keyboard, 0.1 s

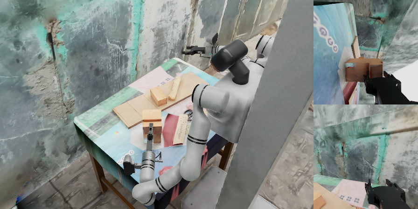R 191 855 1412, -85 27 46, 48 2 87, 64. L -25 904 777, 6 0 100, 0 -100 0, 63. Camera 1040, 0 69 73, 100 0 0

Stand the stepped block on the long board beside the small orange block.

L> w2
